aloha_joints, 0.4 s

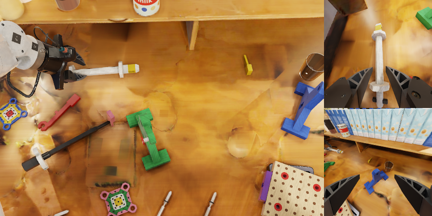R joints 42 40 -26 -119 43 49 46, 357 -416 238, 74 31 -60, 37 -93 -3, 89. L joints 167 67 -93 -55 -89 -32 -37, 563 257 46, 26 -47 -84, -96 -5 -27, 42. Camera 94 39 784, 42 -1 -91, -4 -100 0
[2.913, 1.170, -1.632, -0.964, -1.546, -0.558, -0.646, 0.47, 0.737, 0.703, -0.459, -2.070, 0.748, 0.858, 0.810, 0.99]

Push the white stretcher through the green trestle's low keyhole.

[2.959, 1.189, -1.648, -0.925, -1.559, -0.549, -0.642, 0.46, 0.737, 0.703, -0.459, -2.070, 0.748, 0.858, 0.810, 0.99]
